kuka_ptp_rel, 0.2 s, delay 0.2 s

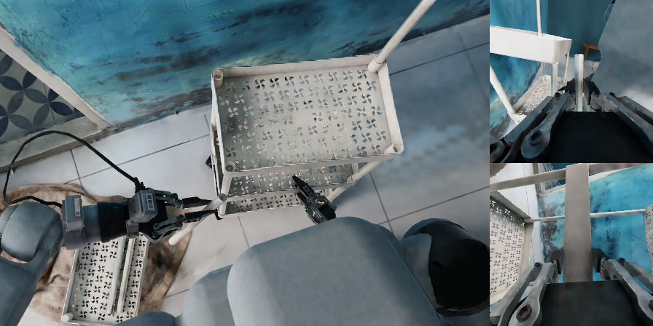R joints -127 69 17 115 -85 -2 33, 206 -108 314, 93 34 -17, 19 -5 98, 45. L joints 38 10 21 -130 -73 -8 59, 193 80 565, -16 -96 -24, -97 11 22, 15. Camera 110 46 1458, 15 -5 -99, -32 -95 0

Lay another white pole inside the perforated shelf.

R: GRIP(0.0)
L: PTP_REL {A1 1.12, A2 1.40, A3 1.79, A4 1.25, A5 2.65, A6 -1.74, A7 -1.47}
L: GRIP(0.0)
